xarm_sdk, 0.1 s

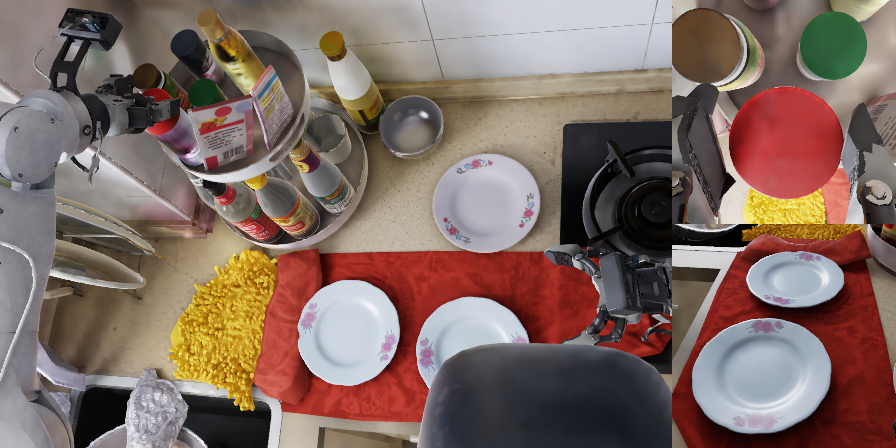R 338 -2 180, -12 99 -8, 99 12 0, 121. L 533 494 415, 60 -13 -79, -21 -98 0, 59. Camera 117 -10 1131, 31 30 -90, 10 -96 -28
right.set_servo_cartesian([338.0, -2.3, 180.0, -177.2, -85.2, 94.1])
right.set_gripper_position(850)
left.set_servo_cartesian([533.5, 494.4, 414.9, 179.9, -37.8, -12.1])
left.set_gripper_position(413)

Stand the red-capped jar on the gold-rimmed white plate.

right.set_servo_cartesian([338.2, -2.4, 180.0, -177.7, -85.2, 94.6])
left.set_servo_cartesian([530.5, 490.9, 427.3, 181.3, -38.1, -13.9])
left.set_gripper_position(121)
